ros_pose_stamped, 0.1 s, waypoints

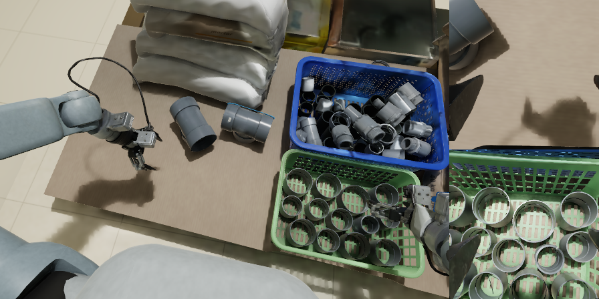R 337 -421 244, 49 7 -87, 13 -99 -1, 101. L 375 262 177, 3 -45 -89, -100 -9 1, 100. Camera 107 -6 1026, 36 7 -93, 18 -98 0
right_pose: {position: {x: 0.3374, y: -0.4212, z: 0.2443}, orientation: {x: -0.965, y: -0.059, z: -0.255, w: 0.023}}
right_gripper: {position: 0.1009}
left_pose: {position: {x: 0.3747, y: 0.2617, z: 0.1771}, orientation: {x: 0.718, y: -0.656, z: 0.169, w: 0.161}}
left_gripper: {position: 0.1004}

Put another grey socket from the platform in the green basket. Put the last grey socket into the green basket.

right_pose: {position: {x: 0.3363, y: -0.4079, z: 0.2584}, orientation: {x: -0.971, y: 0.037, z: -0.237, w: -0.006}}
right_gripper: {position: 0.1014}
left_pose: {position: {x: 0.3756, y: 0.2701, z: 0.1760}, orientation: {x: 0.719, y: -0.655, z: 0.172, w: 0.158}}
left_gripper: {position: 0.1013}
